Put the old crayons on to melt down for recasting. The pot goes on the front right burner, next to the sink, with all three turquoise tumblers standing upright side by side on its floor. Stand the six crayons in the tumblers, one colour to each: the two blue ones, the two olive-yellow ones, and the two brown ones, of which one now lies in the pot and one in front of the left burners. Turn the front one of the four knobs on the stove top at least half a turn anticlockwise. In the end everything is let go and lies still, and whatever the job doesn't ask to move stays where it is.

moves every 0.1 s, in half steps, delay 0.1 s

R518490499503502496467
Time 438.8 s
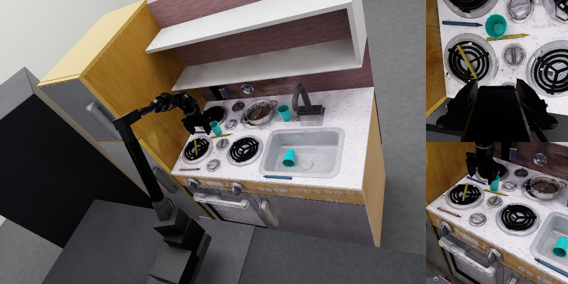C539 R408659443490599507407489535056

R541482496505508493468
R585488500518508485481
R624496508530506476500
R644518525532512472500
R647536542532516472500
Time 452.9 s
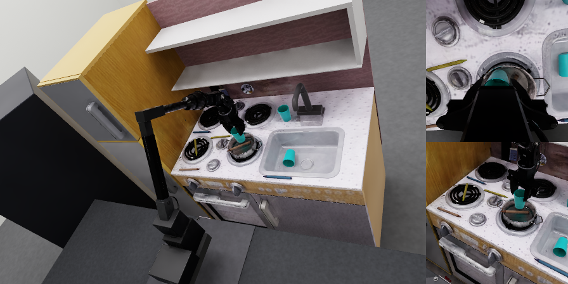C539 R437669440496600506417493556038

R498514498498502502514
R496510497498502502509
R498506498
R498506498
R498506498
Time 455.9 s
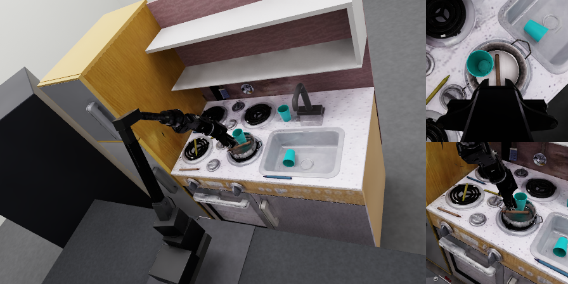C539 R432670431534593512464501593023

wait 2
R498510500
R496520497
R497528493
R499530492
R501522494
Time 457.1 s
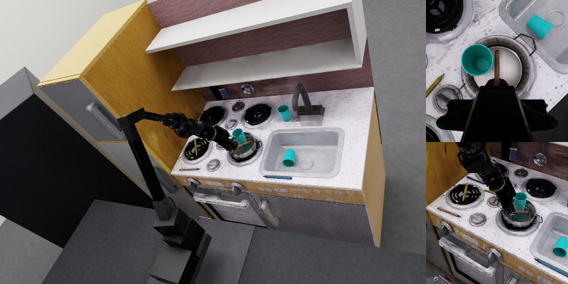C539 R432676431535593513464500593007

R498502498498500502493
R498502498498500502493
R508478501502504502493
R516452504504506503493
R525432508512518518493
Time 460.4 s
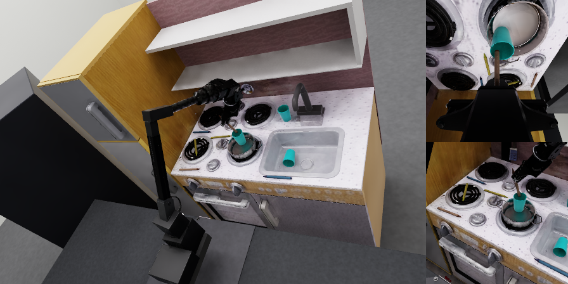C539 R434656445450584521540501592007

R509526491
R511522494
R511522494
R511522494
R509518493
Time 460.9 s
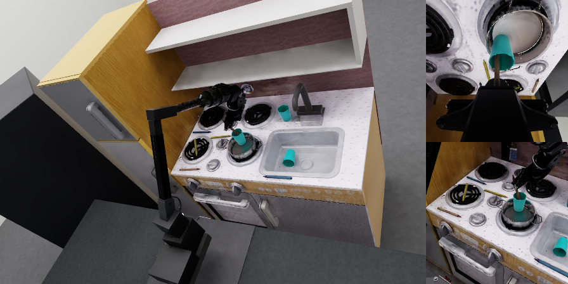C539 R434661444450584521540500592007

R511518494
R511518494
R511514494500502498514
R509508495500502498509
R509506495500502498506
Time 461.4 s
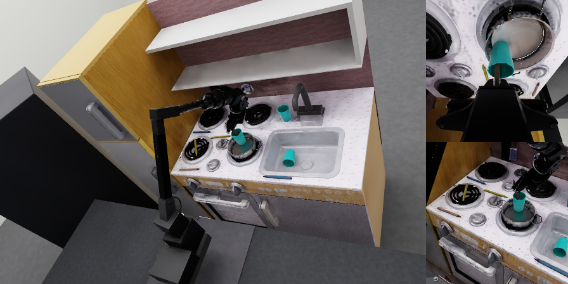C539 R434664444450584521540501592013

R509504495
R509504495
R509506495
R507502497
R505502497
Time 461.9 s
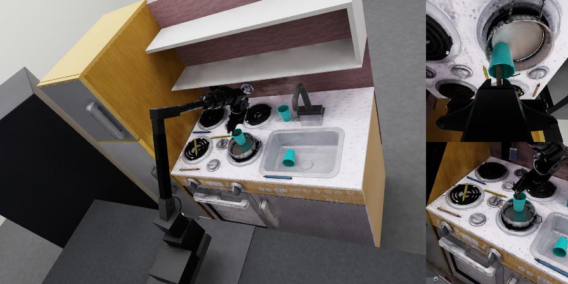C539 R435664444450584522541500591016

hold
hold
hold
hold
R508474501502496498534
R516448500505492497534
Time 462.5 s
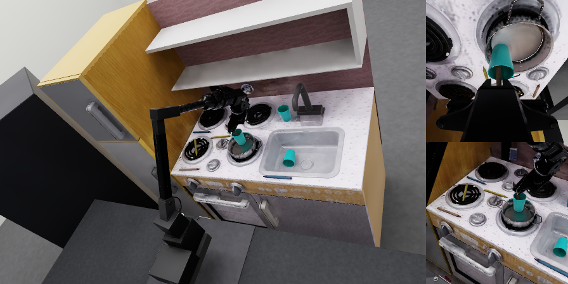C539 R436664443451584522541501591023

R540444476514478488520
R564450451522464477500
R580486437527454470500
R585524432531444466500
R577546432530440464500
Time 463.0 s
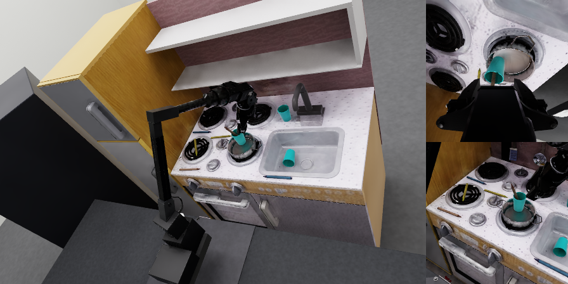C539 R446659435458588521505479598049

R572548436528438464500
R563554441523436465500
R559562442519436464500
R554574445515434464500
R550582449513432466500
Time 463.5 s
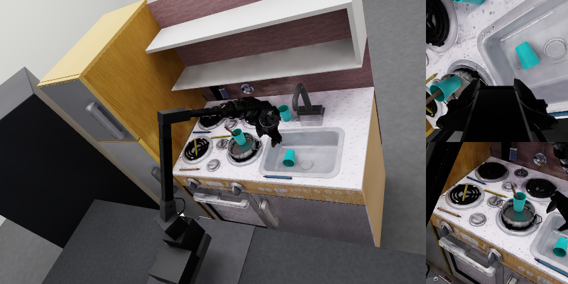C539 R463672421478594525437467570049

R537584469510444471500
R526580488510458475500
R510556497504476486500
R502532498501492496500
R502512502
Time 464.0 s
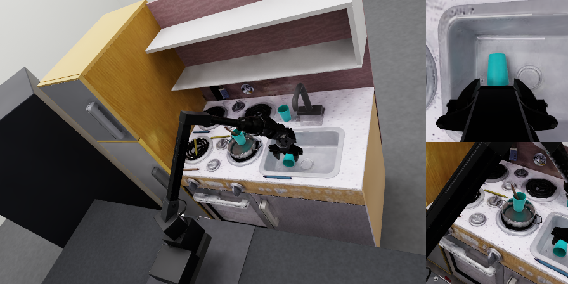C539 R470690414490596525408481536049

R501502504
hold
R501498504
R501498504
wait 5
R495512507500496500500
R488526514500492500500
R488532514
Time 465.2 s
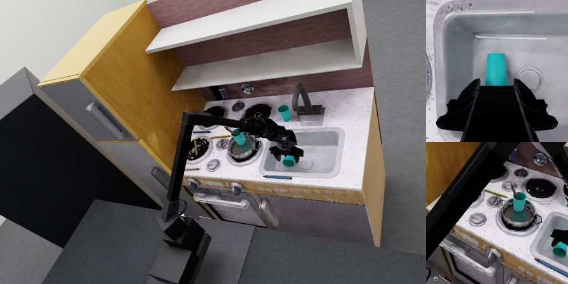C539 R470693414490596526408482534049

R490534511500500502500
R492526511
R493518505
R495506505500498500482
R495502505500498500482
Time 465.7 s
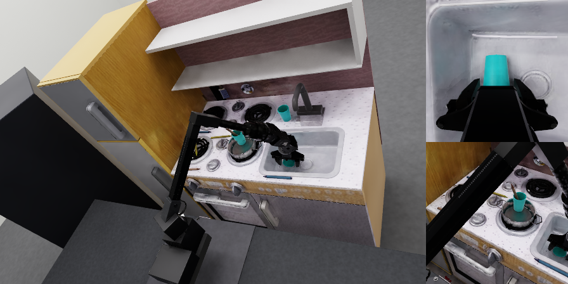C539 R469699415489596525408481535045

R499500506500498498491
R499500504500498498494
R497500504500498500494
R497500504500498500494
R501478496500502502504
R499458490497508506500
R500428498500530526500
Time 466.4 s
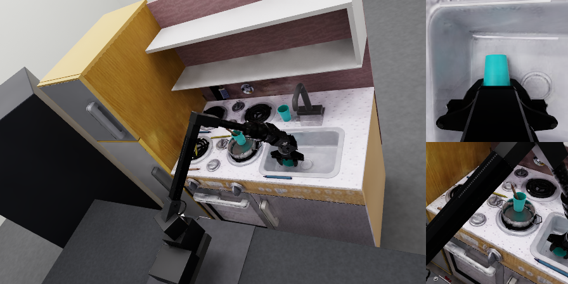C539 R469698416489596525409480536038

R503396510504548543500
R500398512501554551500
R501404508496556552500
R493416507490552555500
R486422510488548557500
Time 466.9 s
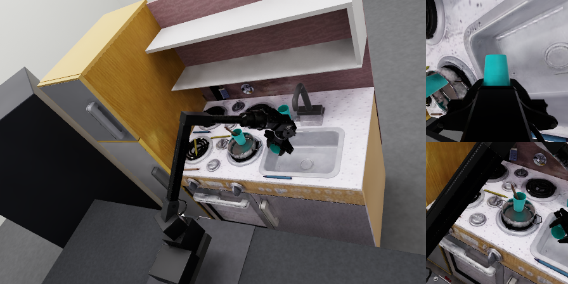C539 R463678419459586531447450568038

R473432516481544560500
R463442519475538563500
R461444521473534561500
R458444522469532560500
R450448521462528563500
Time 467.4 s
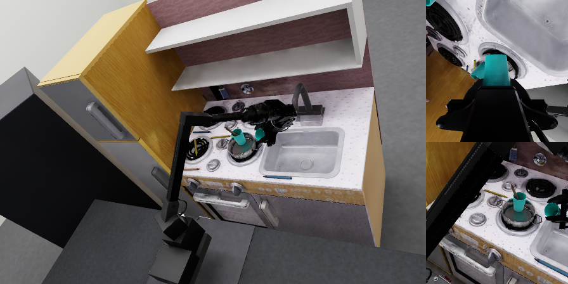C539 R456662424430561538509456589038

R438452525462524567500
R435470529465516558500
R433490529466510550500
R457504518479502533500
R479514507489498517500
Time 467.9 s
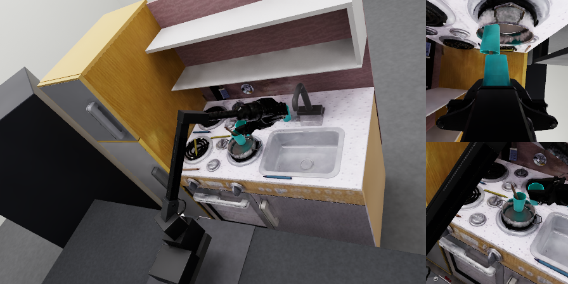C539 R445653432415535540540494591038

R494508501495500509500
R498500498497500506500
R498498498
R499496496
R499496496
R499496496
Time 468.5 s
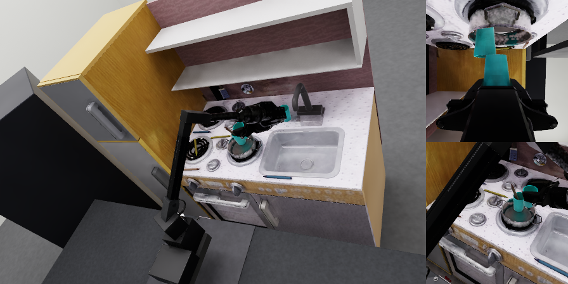C539 R443655433413531538540500592038

hold
hold
hold
R498520500503496494500
R496538499506492489500
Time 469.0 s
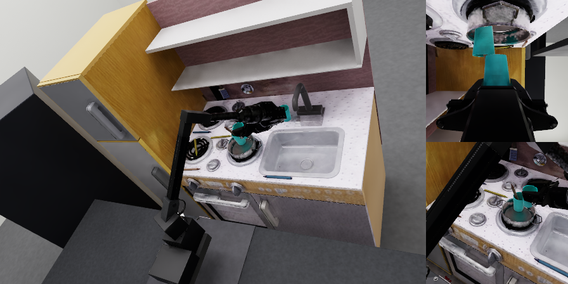C539 R442655432413530538540500592038

R498532500503494490500
R500532502497500495500
R502532502
R500528502
R500526502498500498500
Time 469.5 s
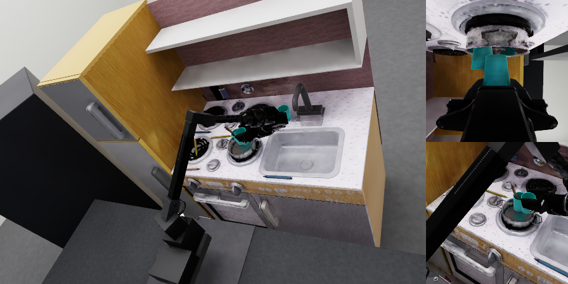C539 R442662432412531536539500592038

R502524500
R502524500499500496500
R502522502499500496500
R502520502499500496500
R502520500498500498500
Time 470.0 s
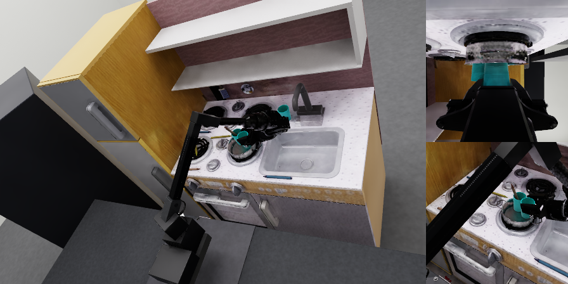C539 R442666432412531537539502592038

R500520500
R500514502499500496514
R502508502499500496509
R502504502
R502504502
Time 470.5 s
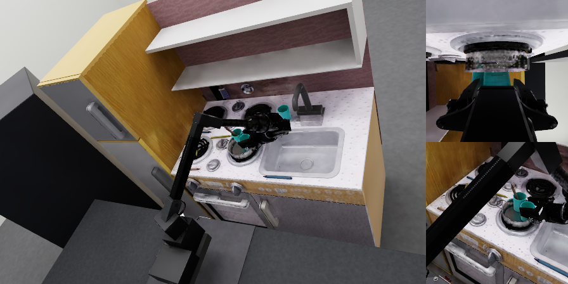C539 R442668432413531537540504592048

R502504502
R500504502
R500504502
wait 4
R505476495500502502509
R505450491497502504509
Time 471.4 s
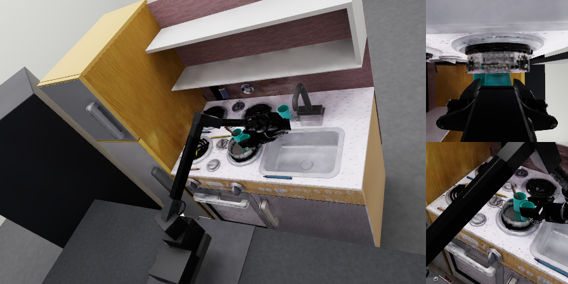C539 R442669432413533537540503592049

R520434491505504482505
R533420495514504458500
R549436497519504438500
R564456491521504428500
R559474495517500428500
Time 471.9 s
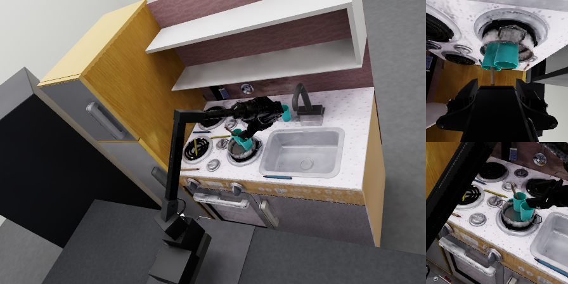C539 R448658433427556540537483591055

R553482500513494427500
R547486507508490428500
R545486511504488428500
R540488516500486429500
R533492523496484431500
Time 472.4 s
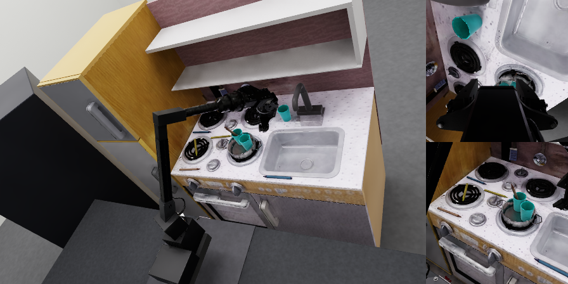C539 R464658432476587542513460591055

R529498535492482432500
R526504542488482433500
R519506549483484437500
R511510550480484443500
R505518551477484450500
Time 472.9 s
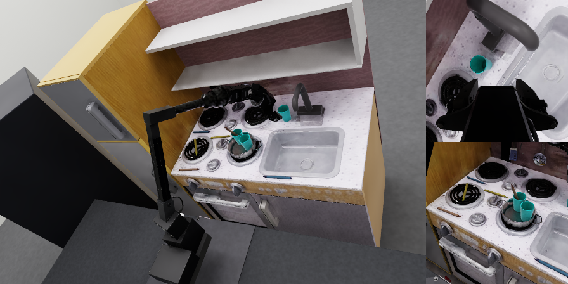C539 R474659439530591529478476595055

R503526551472486454500
R506536557480490469500
R505548561486494486500
R505544537491498495500
R502538512
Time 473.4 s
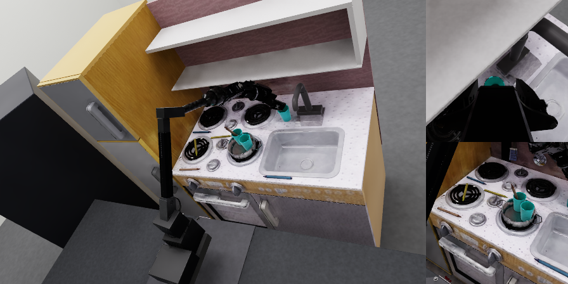C539 R478665452555581521465500594055

R500522498
R501508496
R501500496
hold
R501500496
R501500496
hold
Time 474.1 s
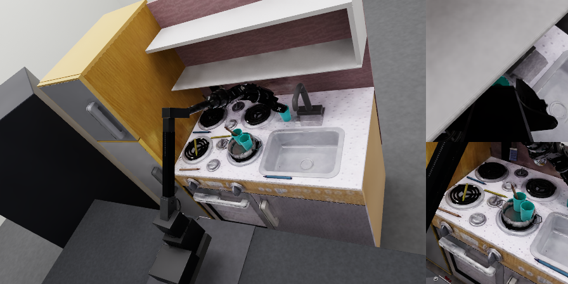C539 R478669453555581520465501594055

hold
hold
hold
R513510496502504498500
R523520493505504497500
R519532497
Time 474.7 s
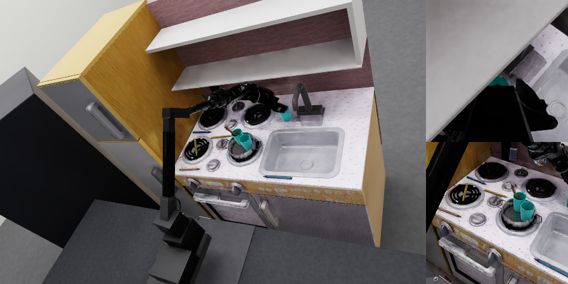C539 R479669453556581519467501594055

R508540499500498502500
R506532499
R506520501
R506510499502500502476
R506504499502500500476
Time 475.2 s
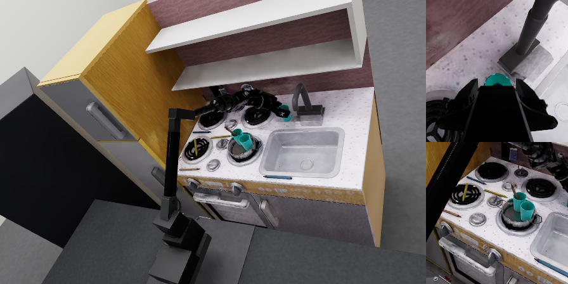C539 R479675453556581519466501594050

R506502499502500500487
R504502499502500500494
R504502499500500500494
R504502499502500500494
R494484497502502502504
R480464497501502504500
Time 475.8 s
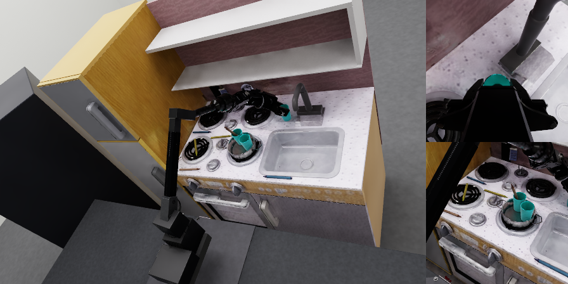C539 R480675454556581519466501594038

R450446485500494502500
R425424473499482496500
R406414464503480496500
R390416468504480499500
R384422465504478499500
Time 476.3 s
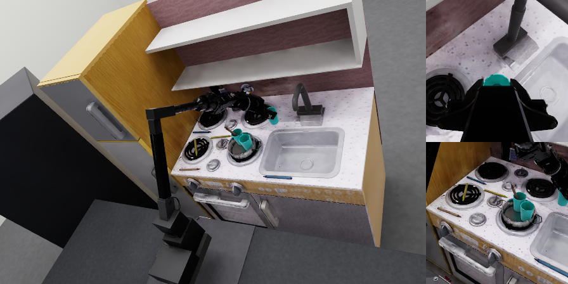C539 R467665444553582521461502592038

R382426463505476497500
R379440460505476497500
R377452460506478499500
R395484469504480499500
R418512478502482498500
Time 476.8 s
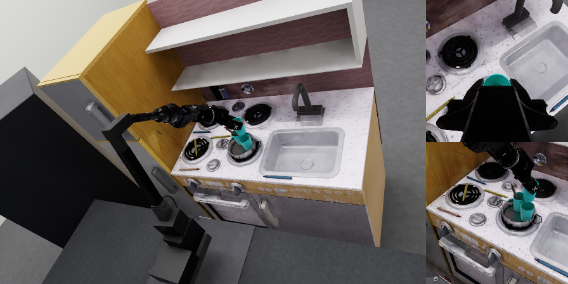C539 R442654433550581529449501586038

R447530486498488502500
R473530492496492501500
R488516498
R492510497
R492504497
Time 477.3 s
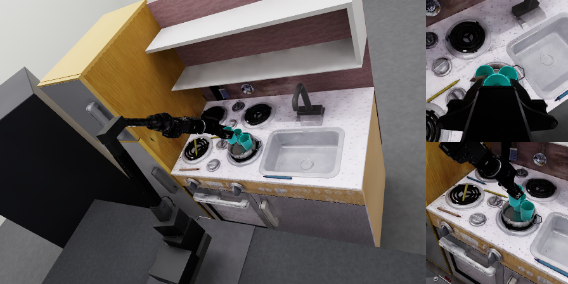C539 R434657431549581532444500583038

R492504497
R492502499
R492504499
R496502499
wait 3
R502512498501502504500
R507524495501504506500
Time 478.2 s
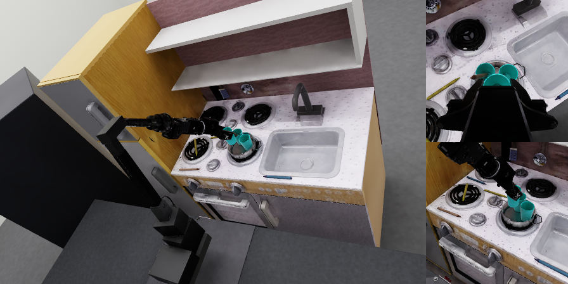C539 R433658431548581533443500582038

R505532493499504506500
R503536494
R505534495
R505532495
R505524495
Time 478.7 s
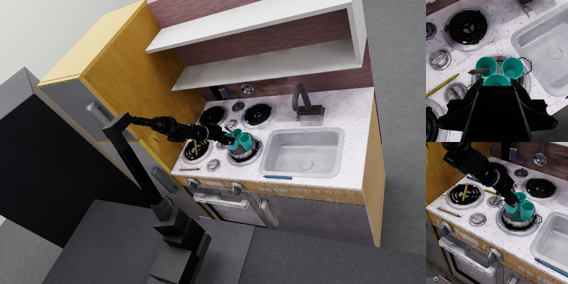C539 R432665431546582534443498582038

R505520495
R505518495
R505518495
R505518497
R505510497
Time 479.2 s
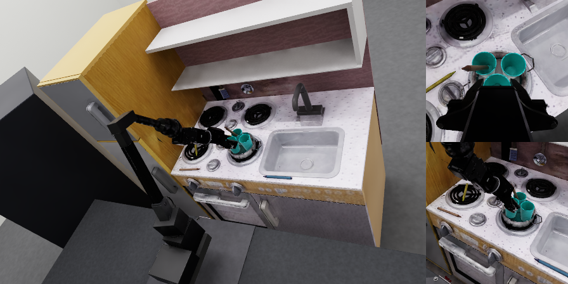C539 R432670431546583533443498582038

R505510497
R504510499
R505508497500502502514
R504504499500502502509
R504500499
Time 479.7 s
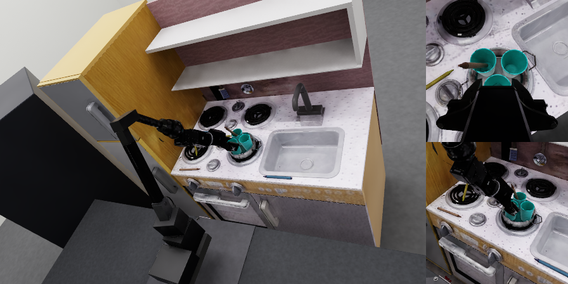C539 R432672431545583533443498582045

R505500497
R506500499
R506500499
R507500497
R504500499
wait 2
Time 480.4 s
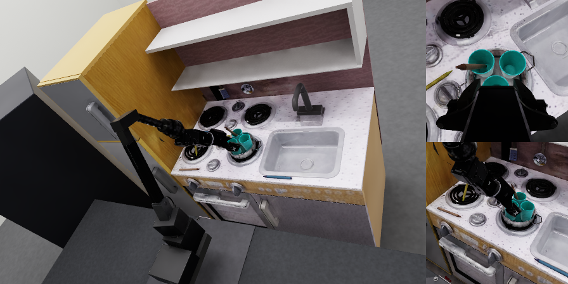C539 R433672430545583533444498583047

hold
R502478500
R502456502500500498500
R504428511504506499500
R505402519510510499500
R485398534507522505500
R466396554506534511500
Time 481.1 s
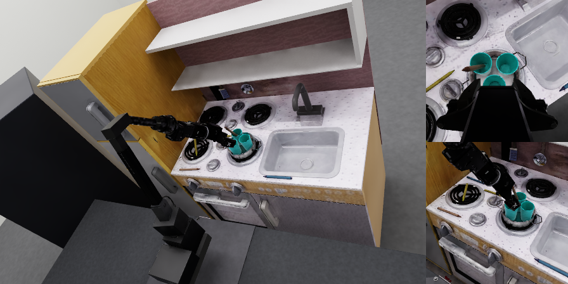C539 R432662429544586526450500586047

R446450579504542513475
R425504596502548514475
R418554591494552515487
R420582579488552514500
R429592572490550511500
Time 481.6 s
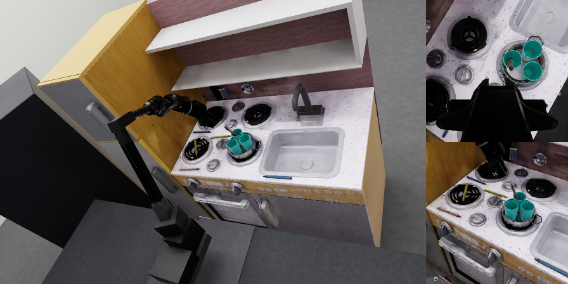C539 R422656448541591507497494600023

R438596566491548507500
R451590547489536504500
R461582533492524503500
R474556514494514501500
R483534504496506501500
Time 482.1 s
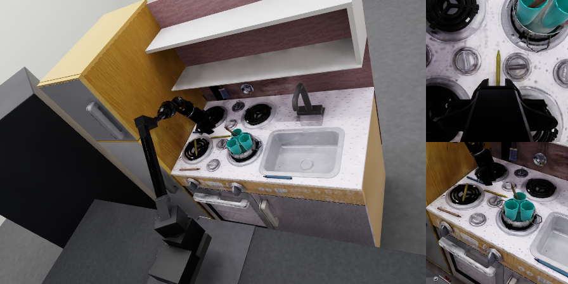C539 R413676461535593488532500595023

R488512500
R490500501
R490496501
R490496501
R492498499
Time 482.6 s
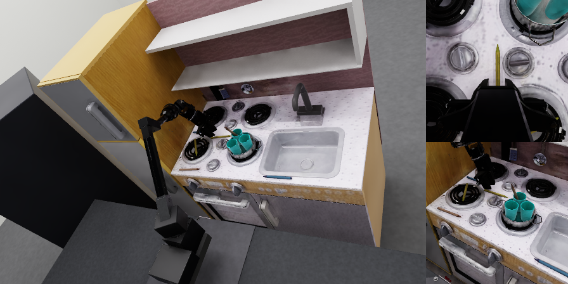C539 R412679462534593487534501594023

R496498499
hold
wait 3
R498512502
R495522505504502501500
R495530503
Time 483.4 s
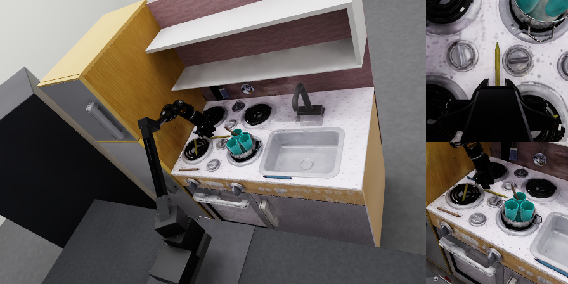C539 R411679462534593486535501594023

R496534499
R498526502500498502500
R500518502
R500514502500498500477
R498512500500498500477
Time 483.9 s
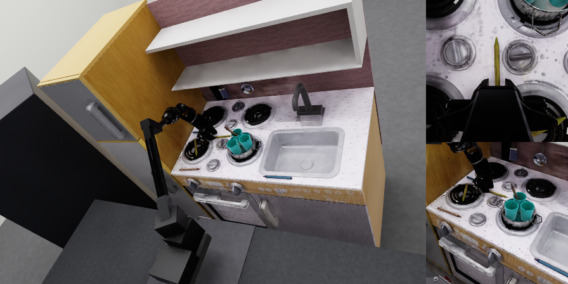C539 R411683462533593486536501593016

R500510500500496500490
R500508502502496500494
R500508500502498502494
R500506502502498500494
R508480497500502500494
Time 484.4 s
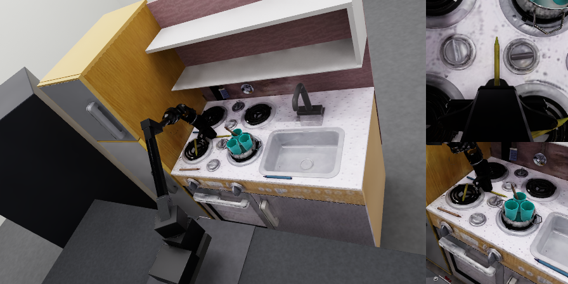C539 R410684462533593487535500594007

R515454492500506502494
R505422481505500523494
R494398471510490544494
R500388460517492553494
R508394447518500555494
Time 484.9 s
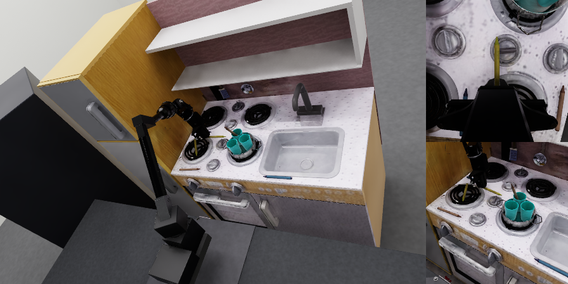C539 R405674457512599489527508596007

R519408438518502555494
R526416435518502553494
R542422433518504555494
R552426433518504557494
R576442434514506557494
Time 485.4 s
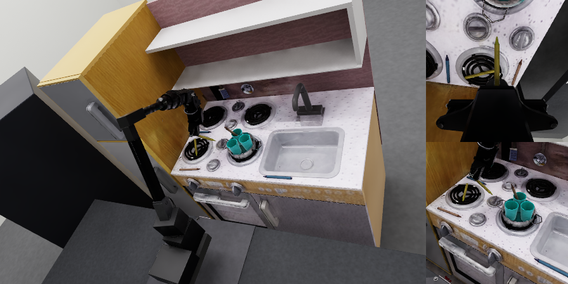C539 R405655442460592500516507599007

R596456439514508557494
R603474458514510544494
R603492471513510534494
R569508482507508521494
R540514490503508510494
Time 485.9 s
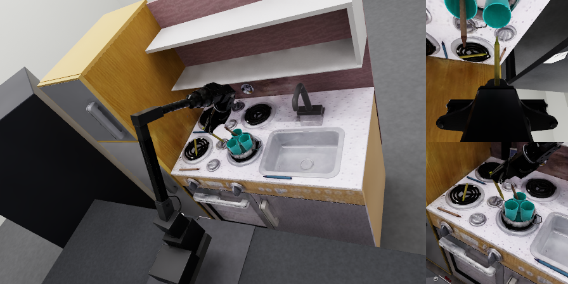C539 R422647432427568509513501599007

R517506492501504506494
R507498497
R502494498
R502494498
R502496498
R502496498
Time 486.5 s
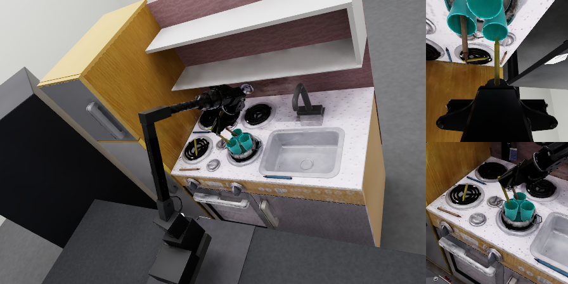C539 R425649431425566511516502599007

R502496498
hold
hold
hold
R506516499
R510532501500502498494
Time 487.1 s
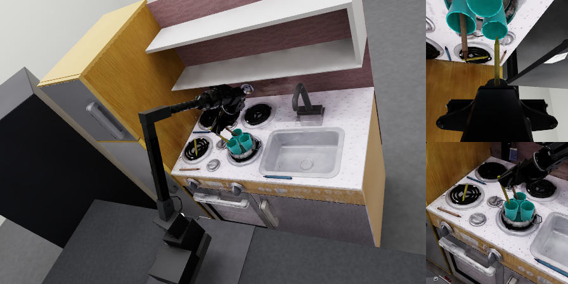C539 R425649431425565510515501599007

R510540499
R508540497
R506530499
R506526499
R506524499
